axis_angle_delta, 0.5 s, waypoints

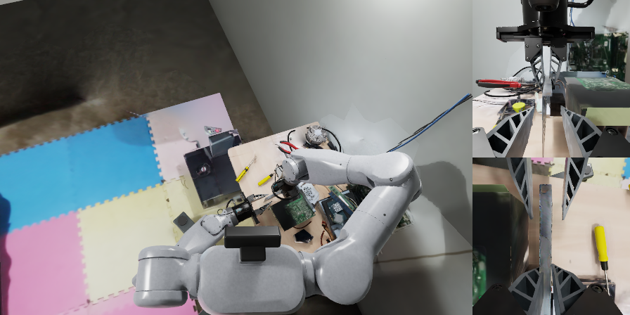R 329 -166 101, -5 11 -99, 89 45 0, 4. L 298 -112 90, 45 -89 -4, -89 -45 0, 31. Camera -20 43 1268, 40 -2 -92, -2 -100 2

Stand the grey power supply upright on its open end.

right position: -0.1 0.0 0.0; gripper: 0.0
left position: 0.4 -0.8 0.0; rotation: -0.57 -0.64 0.51 0.1; gripper: 0.0
